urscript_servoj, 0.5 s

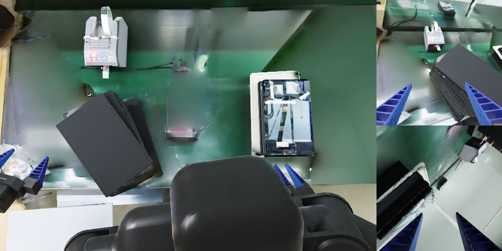R joints 58 -69 41 -125 -51 -56 103, 119 -251 186, 89 29 -36, 5 71 70, 60. L joints 62 51 64 -126 129 55 133, 243 402 341, 73 -40 -55, -35 -92 20, 98. Camera 133 22 1122, 16 -2 -99, -15 -99 0
servoj([1.0094, -1.2053, 0.7100, -2.1729, -0.8980, -0.9858, 1.7985]) # right
rq_move(108) # right
servoj([1.0878, 0.8919, 1.1179, -2.2068, 2.2553, 0.9617, 2.3143]) # left
rq_move(13) # left

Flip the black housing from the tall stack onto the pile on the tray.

servoj([0.9214, -1.4509, 0.5890, -2.0621, -0.4371, -1.0340, 1.4372]) # right
rq_move(100) # right
servoj([1.0745, 0.9260, 1.0163, -2.1376, 2.3387, 1.0005, 2.2531]) # left
rq_move(33) # left
